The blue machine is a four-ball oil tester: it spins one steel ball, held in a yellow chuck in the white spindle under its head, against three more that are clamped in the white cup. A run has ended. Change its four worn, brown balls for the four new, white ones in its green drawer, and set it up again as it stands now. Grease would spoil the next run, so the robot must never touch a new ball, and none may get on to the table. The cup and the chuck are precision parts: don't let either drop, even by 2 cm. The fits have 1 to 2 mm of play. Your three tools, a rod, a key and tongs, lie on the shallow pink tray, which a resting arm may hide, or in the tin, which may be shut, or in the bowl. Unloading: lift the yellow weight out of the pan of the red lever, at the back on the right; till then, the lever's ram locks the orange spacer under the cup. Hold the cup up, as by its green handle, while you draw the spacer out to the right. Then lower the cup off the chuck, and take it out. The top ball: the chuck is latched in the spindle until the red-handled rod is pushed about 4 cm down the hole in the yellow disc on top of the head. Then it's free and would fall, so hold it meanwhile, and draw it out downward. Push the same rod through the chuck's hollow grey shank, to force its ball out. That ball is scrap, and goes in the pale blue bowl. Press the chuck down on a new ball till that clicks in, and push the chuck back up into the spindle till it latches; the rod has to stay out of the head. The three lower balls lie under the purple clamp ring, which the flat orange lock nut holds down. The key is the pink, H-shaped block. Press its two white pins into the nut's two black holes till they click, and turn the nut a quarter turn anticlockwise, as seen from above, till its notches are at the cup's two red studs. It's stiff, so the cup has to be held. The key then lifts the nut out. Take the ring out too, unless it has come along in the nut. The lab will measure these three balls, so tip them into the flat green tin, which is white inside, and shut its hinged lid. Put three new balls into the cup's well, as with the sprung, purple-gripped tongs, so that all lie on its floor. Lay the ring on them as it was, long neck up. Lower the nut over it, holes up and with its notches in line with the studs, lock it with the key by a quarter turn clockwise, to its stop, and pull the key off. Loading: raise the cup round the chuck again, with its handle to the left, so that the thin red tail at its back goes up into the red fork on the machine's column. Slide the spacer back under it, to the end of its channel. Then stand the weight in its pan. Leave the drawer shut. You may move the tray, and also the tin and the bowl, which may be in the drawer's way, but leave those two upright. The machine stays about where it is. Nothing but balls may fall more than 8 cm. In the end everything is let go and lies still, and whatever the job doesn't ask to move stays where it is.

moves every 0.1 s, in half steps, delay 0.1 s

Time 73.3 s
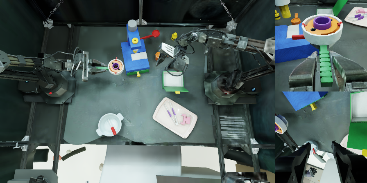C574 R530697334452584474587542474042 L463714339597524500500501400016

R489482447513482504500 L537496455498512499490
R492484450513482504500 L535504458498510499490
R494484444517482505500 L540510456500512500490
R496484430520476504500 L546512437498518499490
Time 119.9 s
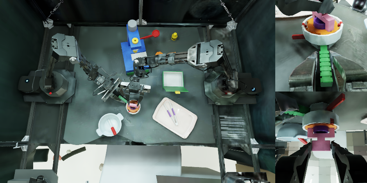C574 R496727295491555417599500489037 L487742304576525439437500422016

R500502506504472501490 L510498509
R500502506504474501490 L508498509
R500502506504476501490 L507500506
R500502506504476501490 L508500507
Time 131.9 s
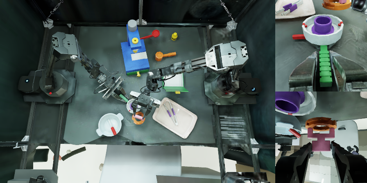C574 R504722276469555423593501463037 L488742305575524438436501423015

R523548465499514496490
R521546473501512496490
R520544477501506496490
R517544484
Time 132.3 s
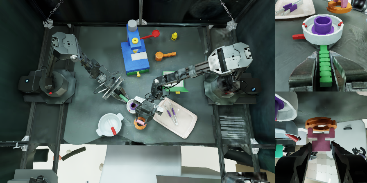C574 R506726272462554425589502455037 L488742305575524438436501423015

R515544492
R517548493502498492490
R519552493502498492490
R519552491500496492490
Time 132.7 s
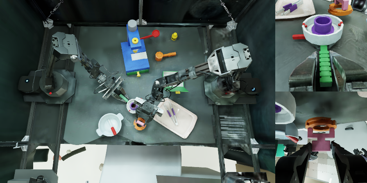C574 R505728272460554426589503454037 L488742305575524438436501423015

R519554491500496492490
R519550493503496490490
R519542493502498492490
R519536493502498492490
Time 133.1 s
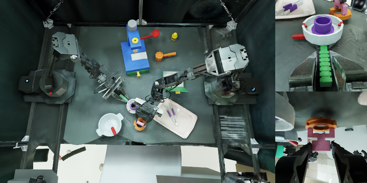C574 R505730272460554425589502455037 L488742305575524438436501423015

R519536493502498492490
R519536491502496492490
R521536492500496492490
R517526493502496494490
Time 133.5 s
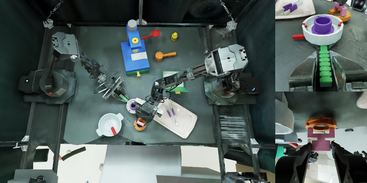C574 R506733272462555426589501455037 L488742305575524438436501423015

R510514495
R506510495
R504506499501500498517
R502502501500500500517
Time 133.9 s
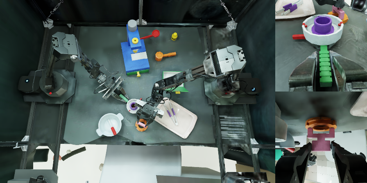C574 R507735271463556425590500456038 L488742305575524438436501423015

R500500500500500500515
hold
R498498501
hold
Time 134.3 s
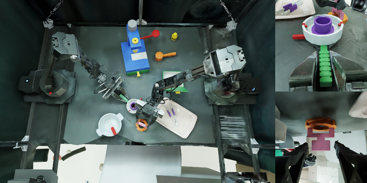C574 R508735271463555425590500456054 L488742305575524438436501423015

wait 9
R509468519
R516436538
R481414534502508515500
R441412522504516528500
R413418505506522535500
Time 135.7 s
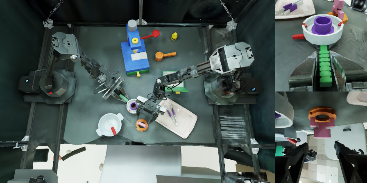C574 R506726275458554427588505453054 L488742305575524438436501423015

R398410492507524540500
R395400489507528540500
R393394493505530539500
R398390501506534537500
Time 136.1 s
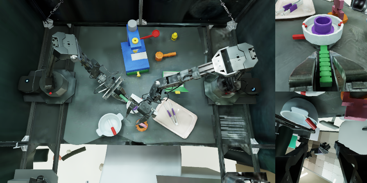C574 R489713273437547438577525441054 L488742305575524438436501423015

R400388507504536535500
R410394515504540528500
R416400521503542524500
R426418530504544514500
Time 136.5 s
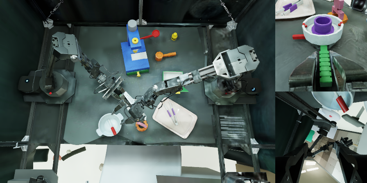C574 R474698276418537457556540427054 L488742305575524438436501423015

R434432539502546507500
R447452545502546501496
R456468549504544495500
R470490550503542484500
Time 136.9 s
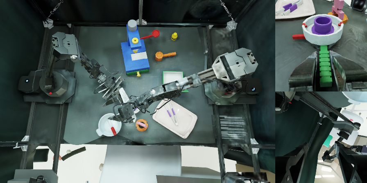C574 R464691283409537482534544417051 L488742305575524438436501423015

R482504545497540476500
R496522541496536472500
R506528537498532470500
R515540534500526466500
